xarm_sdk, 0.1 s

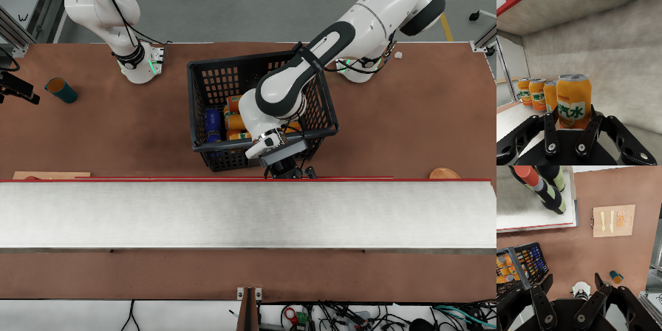R 489 -544 510, -12 4 -99, -7 -100 -3, 89. L 731 147 366, 90 41 -13, 41 -91 -2, 66. Camera 830 11 1019, -32 -1 -95, 0 100 -1
right.set_servo_cartesian([489.4, -544.4, 510.0, -178.4, 6.8, -3.7])
right.set_gripper_position(850)
left.set_servo_cartesian([730.5, 147.0, 365.5, -170.9, -82.6, 15.0])
left.set_gripper_position(637)

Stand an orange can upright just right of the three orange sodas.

left.set_servo_cartesian([769.5, 158.6, 359.5, -179.4, -83.6, 23.6])
left.set_gripper_position(249)
